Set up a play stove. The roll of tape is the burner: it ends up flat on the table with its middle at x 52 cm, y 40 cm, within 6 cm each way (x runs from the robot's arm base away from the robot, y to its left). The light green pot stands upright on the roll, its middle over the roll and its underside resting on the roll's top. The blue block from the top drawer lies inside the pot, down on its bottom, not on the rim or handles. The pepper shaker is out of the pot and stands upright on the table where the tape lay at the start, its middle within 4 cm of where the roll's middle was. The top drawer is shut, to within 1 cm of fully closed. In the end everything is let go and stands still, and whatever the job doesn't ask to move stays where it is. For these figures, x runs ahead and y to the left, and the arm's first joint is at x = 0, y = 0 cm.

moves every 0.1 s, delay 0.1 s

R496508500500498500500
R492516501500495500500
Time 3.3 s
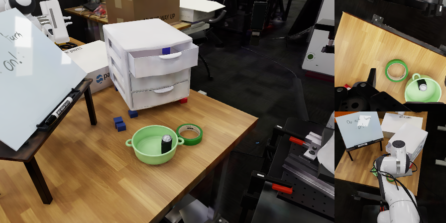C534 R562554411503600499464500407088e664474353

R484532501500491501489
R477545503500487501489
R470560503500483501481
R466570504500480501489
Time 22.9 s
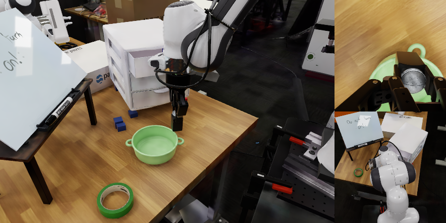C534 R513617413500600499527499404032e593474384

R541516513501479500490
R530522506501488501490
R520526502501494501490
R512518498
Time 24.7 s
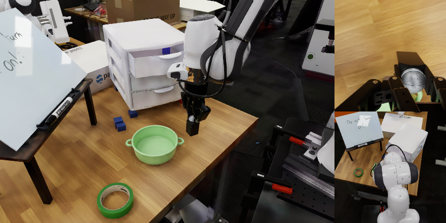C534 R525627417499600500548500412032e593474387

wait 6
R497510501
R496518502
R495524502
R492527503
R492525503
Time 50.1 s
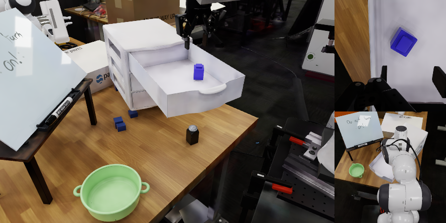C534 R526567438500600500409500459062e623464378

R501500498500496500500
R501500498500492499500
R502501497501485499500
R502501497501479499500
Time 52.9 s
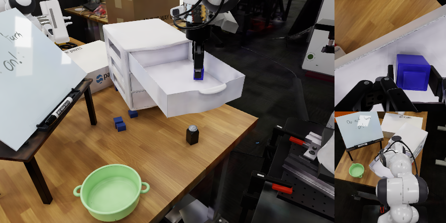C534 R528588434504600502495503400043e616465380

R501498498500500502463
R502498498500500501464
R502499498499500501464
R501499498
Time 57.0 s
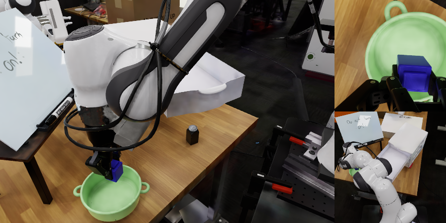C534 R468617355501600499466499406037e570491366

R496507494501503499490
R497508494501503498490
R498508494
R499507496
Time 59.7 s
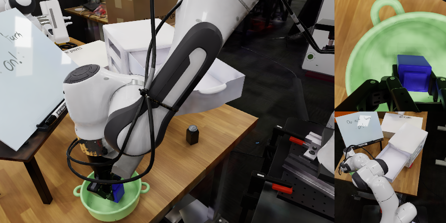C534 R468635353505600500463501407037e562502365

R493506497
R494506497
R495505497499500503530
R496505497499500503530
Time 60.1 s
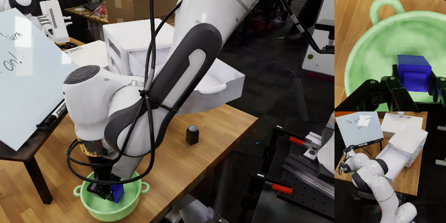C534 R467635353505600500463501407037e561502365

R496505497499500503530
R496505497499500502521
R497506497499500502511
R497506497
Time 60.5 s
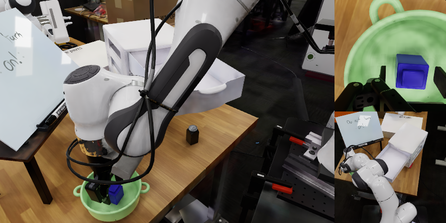C534 R467635353504600500463501407066e561502365

R497505497
R498504497
R499502498
hold
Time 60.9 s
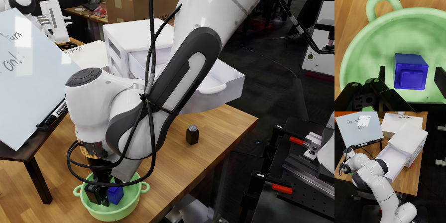C534 R466636352503600499464500407067e561502364

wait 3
R503489500
R505478500
R507458501
R510440501
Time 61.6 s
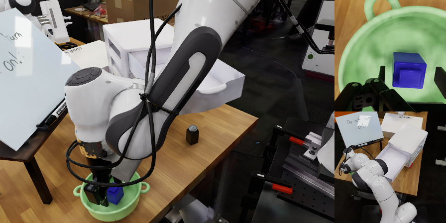C534 R466635352502600499464500407067e562501365

R524429502500506499486
R537424502500512498486
R559427503500521498467
R575431504501528497477
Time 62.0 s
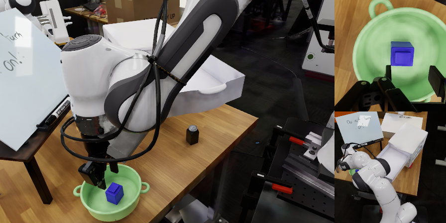C534 R467618352499600499457499410052e570491365

R588435505501532497460
R595436506501534498466
R598437507500535499470
R599437509500536499480
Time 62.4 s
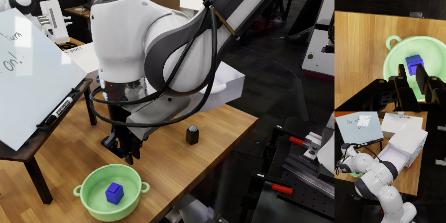C534 R485600352500600500432500427015e589476365

R598444516500533499490
R596451524500530499500
R591464537500520499500
R587475547500511500500
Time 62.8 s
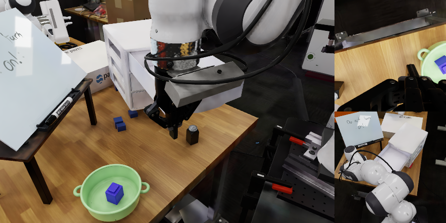C534 R509585355500600500412500452000e615466369

R577485554501505500500
R568491556
R547493553
R529494550
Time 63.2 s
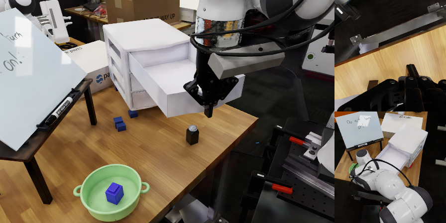C534 R530581371499600500408499460000e637464373

R511495546
R499496543
R489497548500497498500
R481497554501497498500
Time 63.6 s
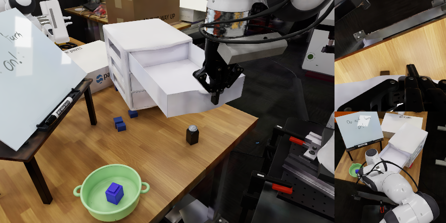C534 R532581381498600499408498461000e642465374

R474497562501498498500
R469498568502498498500
R467499570502498498500
R466500571502498498500
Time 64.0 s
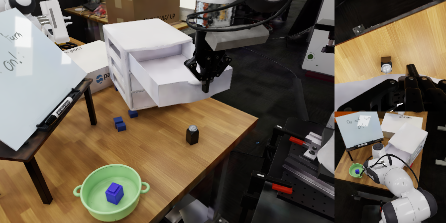C534 R527580395498600498408498460000e635464376

R466500571502498498500
R466500570501498498500
R466500569
R466501568
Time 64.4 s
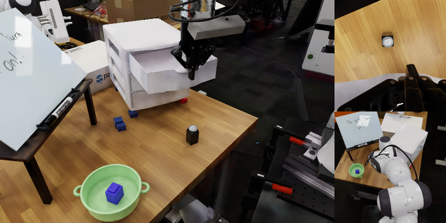C534 R518580415498600500408498460000e622465378

R466501568500498498500
R467501568500498497500
R468501565500498497500
R470500562499498497500
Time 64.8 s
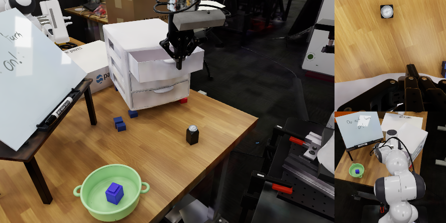C534 R511580431497600501408498460000e611467380

R474500553499498497500
R478500545499498497500
R483500534499498497500
R487499526499498497500
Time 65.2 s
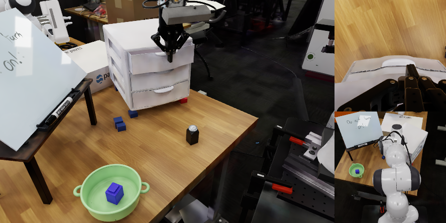C534 R505580445498600501408498461000e600470383

R490498520499498498500
R492498516499497498500
R495497512498498498500
R497497509498498498500
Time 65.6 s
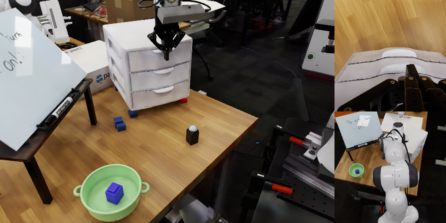C534 R502581449499600502408500460000e596472385

R498497507498498498500
R498497506498498499500
R498497506
R498497506
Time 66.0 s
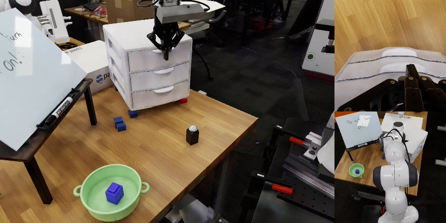C534 R502581450499600501408500460000e595473385

R498497506
R498497506
R498497507
R498497507
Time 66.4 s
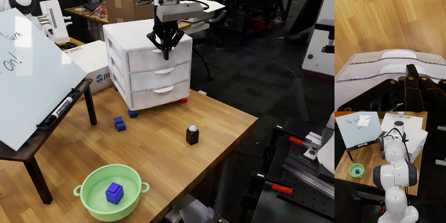C534 R502581450501600499409500459000e594473386

R498497507
R497497507
R497497507
R497497507
R497497507
R501496499
R505494491
R511487477502500501523
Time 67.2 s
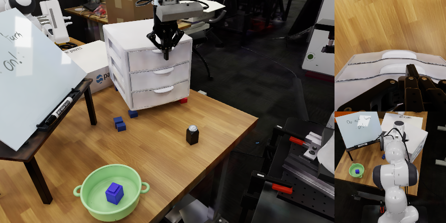C534 R502581449501600498409500458000e594473385

R518479463502500501523
R523468453502500501540
R529462444501501500540
R530465446500501500540
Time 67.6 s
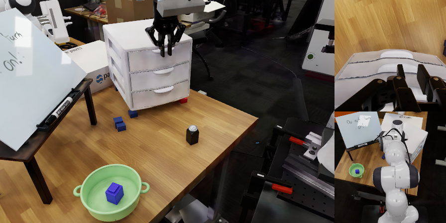C534 R503575446500600500409500457029e599471384

R530470452499502500540
R526484464499502499540
R523495473500502498536
R519504479500501498526
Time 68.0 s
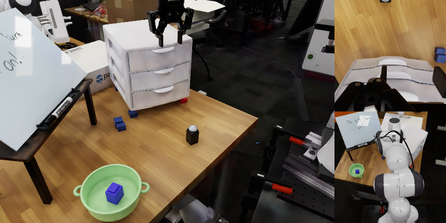C534 R506564437498600500409498458068e609467381

R516507481500501498516
R514507482500501498507
R513506483
R511505484
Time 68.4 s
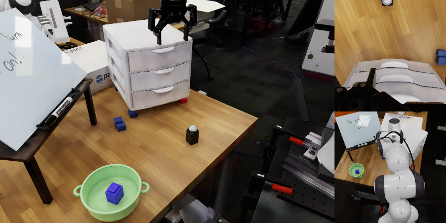C534 R508565436499600500409499458089e611467381

R510504488
R507503493
R503502499
R500501502
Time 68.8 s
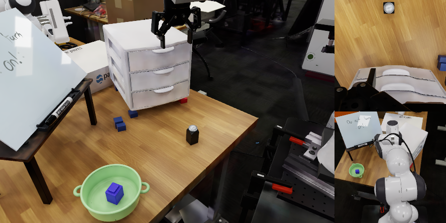C534 R511565432501600499409500458089e613466380

R497501503
R496501504
R497501504
R497502503
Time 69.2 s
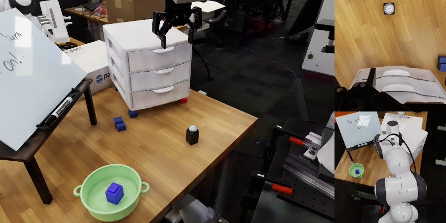C534 R511565431500600500409500458089e614466380

R498502503
R498502503
R499502503
R499502502
R499501502
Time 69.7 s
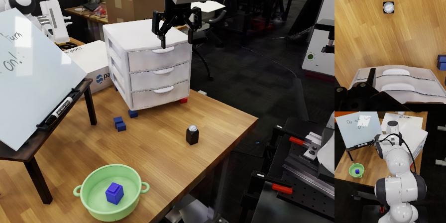C534 R511566432500600500409500459089e614466380

hold
R499499501
R499498501
R499498501
R499498501
hold
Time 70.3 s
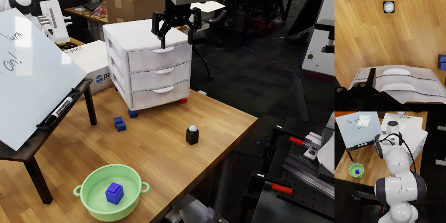C534 R510566432500600500409500459089e614466380

hold
hold
hold
hold
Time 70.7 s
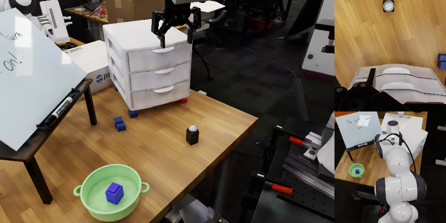C534 R510566433500600500409500459089e613466380

hold
hold
hold
hold
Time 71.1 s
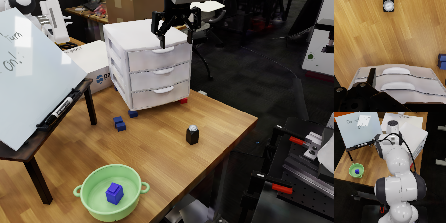C534 R510566433500600500409500459089e613466380

hold
hold
hold
hold
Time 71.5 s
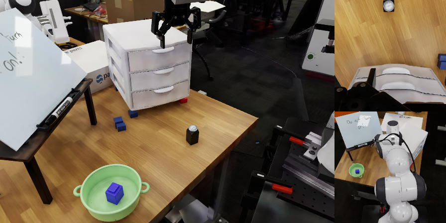C534 R510566433500600500409500459089e613466380

done
